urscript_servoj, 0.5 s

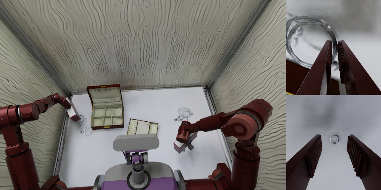R joints 83 95 -54 -124 -33 -40 26, 230 -304 76, -22 -17 -96, -60 80 0, 33. L joints 112 -81 -73 -86 -16 -39 88, 506 446 59, 0 -1 -100, 86 52 0, 7. Camera 52 -20 1142, 48 -2 -87, -6 -100 -1
servoj([1.4484, 1.6644, -0.9447, -2.1680, -0.5687, -0.6996, 0.4543]) # right
rq_move(164) # right
servoj([1.9561, -1.4192, -1.2727, -1.4950, -0.2783, -0.6835, 1.5378]) # left
rq_move(236) # left

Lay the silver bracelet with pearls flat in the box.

rq_move(163) # right
servoj([1.9010, -1.4363, -1.2555, -1.5023, -0.2661, -0.7306, 1.5224]) # left
rq_move(255) # left
